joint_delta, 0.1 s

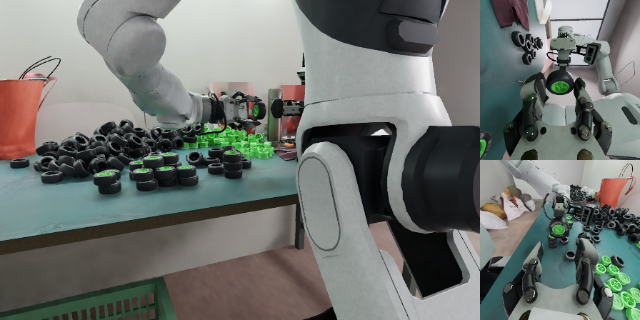R joints -8 -50 -46 -83 -42 -19 -58, 328 -32 179, 0 100 -1, 100 0 0, 63. L joints 65 -53 -42 -79 -39 -23 -60, 324 41 177, -1 -100 -6, 0 -6 100, 52. Camera -503 471 248, 89 -40 -23, -41 -91 0

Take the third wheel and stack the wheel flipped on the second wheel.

R482494531496499498523501 L509482497518484473491483
